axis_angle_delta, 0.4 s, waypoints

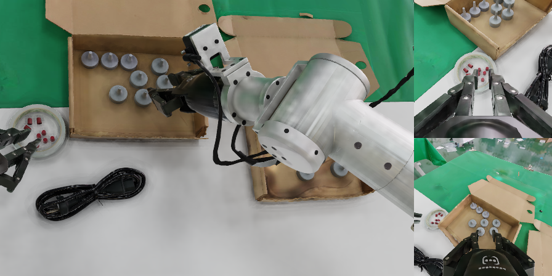R 475 40 84, 43 27 -86, 53 -85 0, 39. L 390 266 67, 49 -51 -70, -72 -69 0, 17. Camera 141 210 865, 28 -28 -92, -11 -96 26

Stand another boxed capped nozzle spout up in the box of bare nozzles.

right position: -8.8 -13.9 0.5; rotation: 0.03 0.07 -1.00 7.3; gripper: 3.9
left position: -2.1 2.1 4.0; rotation: 0.92 -0.39 0.11 0.5; gripper: 1.1
